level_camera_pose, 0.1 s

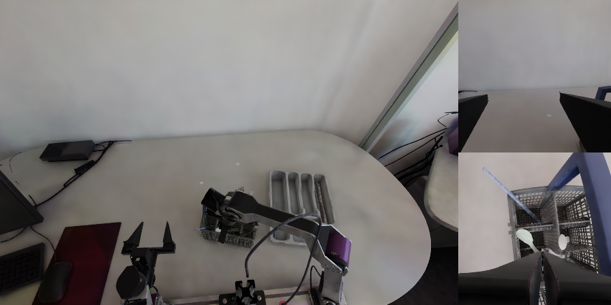R -27 734 306, -16 95 26, 30 -20 93, 2. L -269 683 271, -3 -3 100, 100 2 3, 87. Camera 906, -1 75 66, 100 2 0
R493683327484595526530480593002 L433671318497497600600502503087

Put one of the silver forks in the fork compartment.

R495677324480594528529479593000
